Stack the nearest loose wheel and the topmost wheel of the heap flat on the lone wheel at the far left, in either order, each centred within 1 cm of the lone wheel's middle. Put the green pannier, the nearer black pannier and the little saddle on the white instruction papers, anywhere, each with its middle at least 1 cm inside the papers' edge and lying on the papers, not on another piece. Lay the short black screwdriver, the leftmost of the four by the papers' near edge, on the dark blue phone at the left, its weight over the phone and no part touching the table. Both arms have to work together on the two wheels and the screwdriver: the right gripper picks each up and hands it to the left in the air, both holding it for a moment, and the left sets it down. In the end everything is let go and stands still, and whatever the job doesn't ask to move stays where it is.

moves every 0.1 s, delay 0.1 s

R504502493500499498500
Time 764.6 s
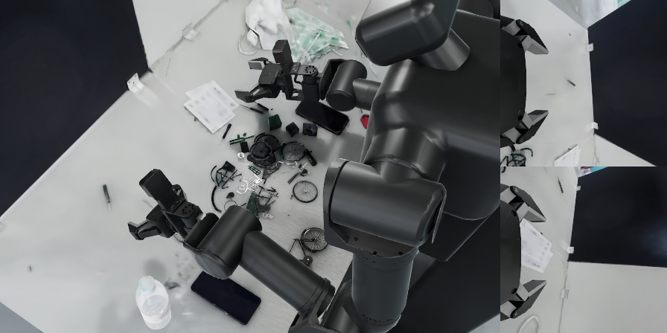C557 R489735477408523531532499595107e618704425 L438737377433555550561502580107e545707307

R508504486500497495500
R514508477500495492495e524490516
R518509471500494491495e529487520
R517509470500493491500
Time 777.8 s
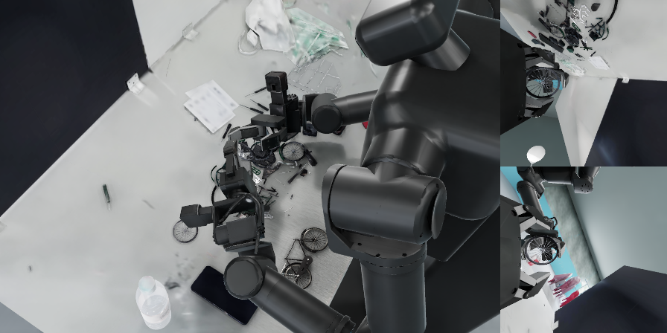C557 R496712403442463428420538546085e608704440 L493715401499513599464407512066e550702290

R508517516512501493500 L487512485489502509500e483494485
R505517513515501491500 L485515489486503511500
R505516513516501491500 L483514492485503512500
R505515513516501491500 L482514492486503512500
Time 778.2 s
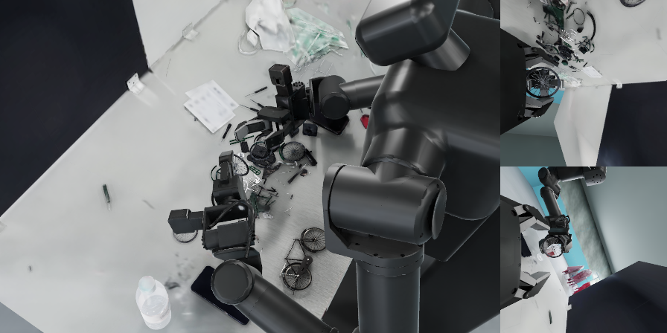C557 R498719410437483424425538554085e614700448 L489721396501530595477407529066e544699285

R504516512516501491500 L483514492486503512500
R504515512516501491500 L483515492485504512500
R504515512516501491500 L483514493486504512500
R504515512516500491500 L483514493486503512500
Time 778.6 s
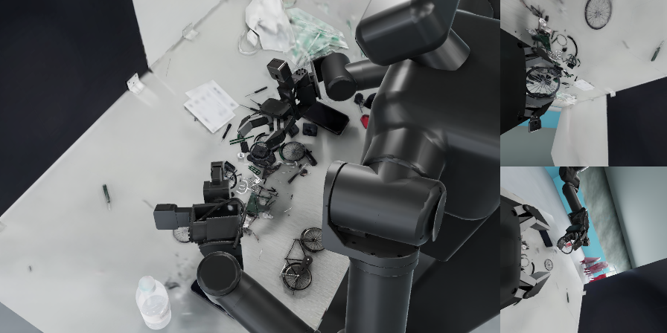C557 R500727415435510425431534564085e618695457 L481728392498550587495413550066e537698284

R504515512516500491500 L484516492485503512500
R503514512516501492500 L484514493486504512500
R504514511516501491500 L484514493486504512500
R504514511516501491500 L484515493486504512500
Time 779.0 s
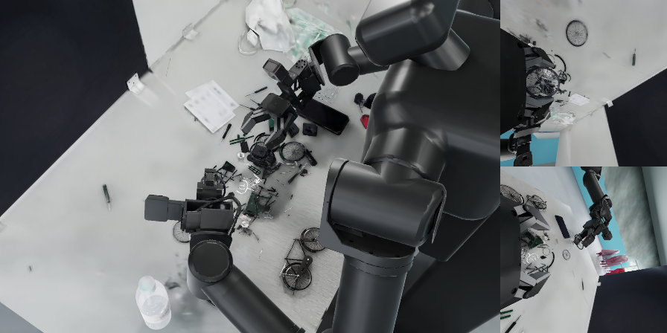C557 R501734420437537432437528573085e618690464 L475735388492567574512427567066e530697284

R503513511516500492500 L485515493486504511500
R503514511515500491500 L484515492485503511500
R503514512516501491500 L484515492485503512500
R502514512516501492500 L484515493486504512500
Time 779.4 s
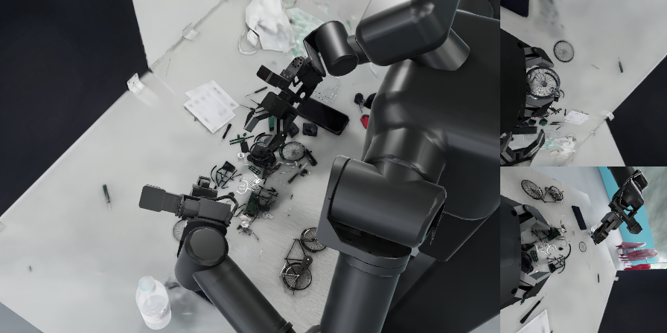C557 R503741425443560444442519579085e616687469 L468742384482579558526447580066e524696286

R502513511515500492500 L484515493486504511500
R502513511516501491500 L484515492485504511500
R501511509515501492500 L485515493486504511500
R500509506511500494500 L487513494488503510500
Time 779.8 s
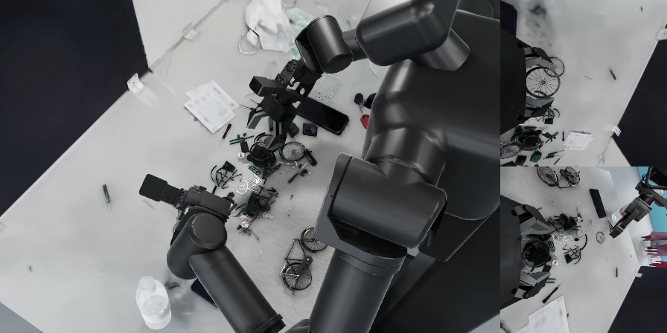C557 R505748431452579461445507583085e610687471 L461749381470586542538471588066e519696288

R500506505508500496500 L491509496491502507500
R499504503505500497500 L493507498493502505500
R499502501503500498500 L493507498494502505500
R499502502503500499500 L494506498495501505500
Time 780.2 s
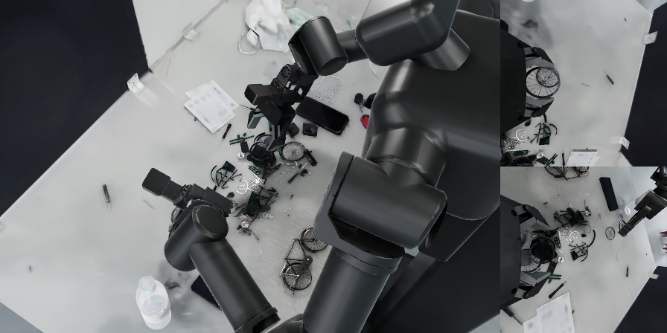C557 R505751433457585470446502584085e604688471 L457753378462587531543487589066e516696291

R500502502 L496505498495501504500
R500501501502500499500 L496504498496501503500
L495504498496501503500
L495505498495501503500
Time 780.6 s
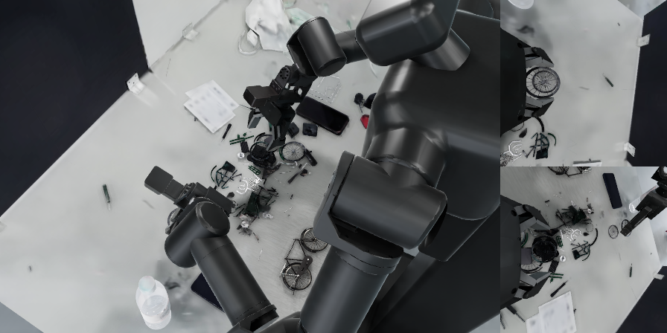C557 R505752434458587472446501584085e603688471 L455755377458587526545495589066e515696292

L497504499496501503500
L499501501
hold
hold
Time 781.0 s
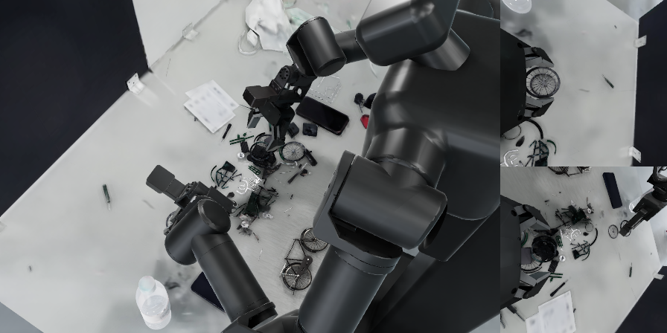C557 R505751434458587473446500584085e603688471 L454756377456587523546501589066e514696293

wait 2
R500505501500500500494 L500504501
R500510501500500500494 L501508501
R501519501500500500493 L504516501
R502525500 L506522501
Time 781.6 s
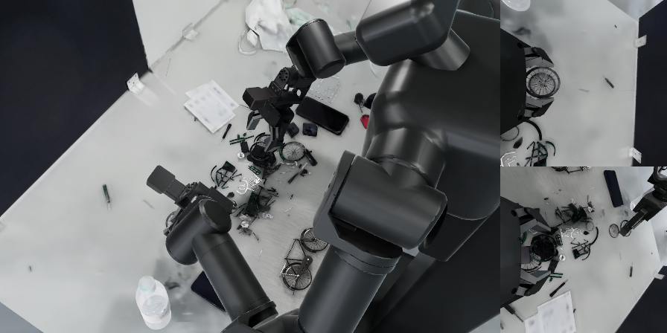C557 R505754434458586473446500584079e603689470 L453758377455586523546501589066e515697293

R503525500 L507523501
R502521500 L506519500
R502516500 L504514500
R502512500 L502511500
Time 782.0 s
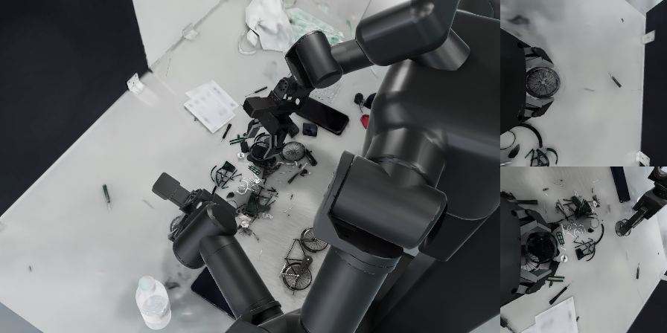C557 R505762434458586473446500584077e603690469 L455766377455586523546501589066e516698294

R502508500 L501507500
R501506499 L501505500
R501504499500500500494 L500502500501500499517
R501502500500500500494 L501501500501500499517
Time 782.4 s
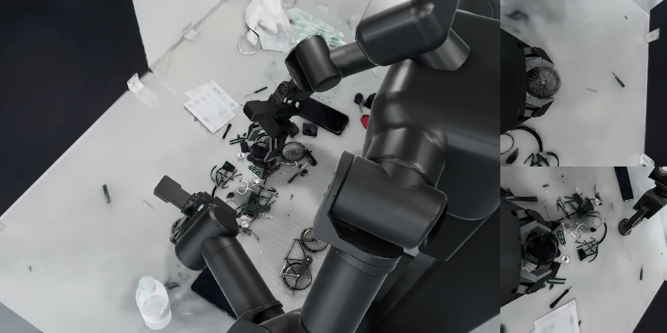C557 R505765434458587473446500584076e603690468 L455768378455587523546501589067e517698295

R501501500500500500489 L500500499500500500512
R501501500500500500489
R501501500500500499489
R501501500499500499489
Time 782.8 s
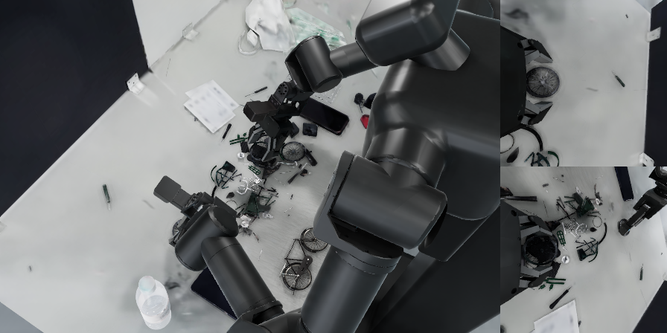C557 R505765434458587473446499584063e603690468 L455768378456587523546500589082e517698295

R500500500499500500489
R500500501500500500489
R501501501500500500494
R501500501500500500494
